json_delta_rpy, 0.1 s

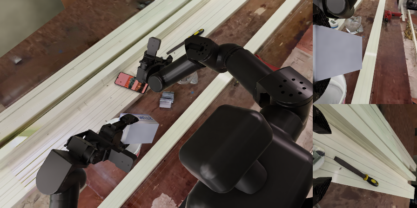R 552 -427 121, 25 -79 -56, -95 -30 0, 82. L 350 -6 283, -3 -67 -74, -17 73 -66, 79. Camera 86 177 1140, 28 -33 -90, -77 -64 0

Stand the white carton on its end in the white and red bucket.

{"left": {"position": {"x": 4.0, "y": -5.6, "z": 1.2}, "rotation": {"roll": 2.4, "pitch": -6.9, "yaw": -6.1}, "grip": 0.63}}
